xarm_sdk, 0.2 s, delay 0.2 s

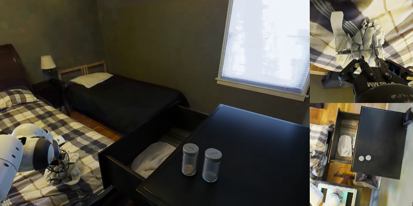R 443 693 -436, 22 35 -91, -65 75 13, 42. Camera 108 -400 438, 71 55 -44, 61 -79 -1
arm.set_servo_cartesian([443.0, 693.0, -436.0, 171.8, 23.2, -142.1])
arm.set_gripper_position(405)

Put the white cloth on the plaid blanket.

arm.set_servo_cartesian([445.6, 693.7, -447.7, 171.8, 23.5, -142.2])
arm.set_gripper_position(23)
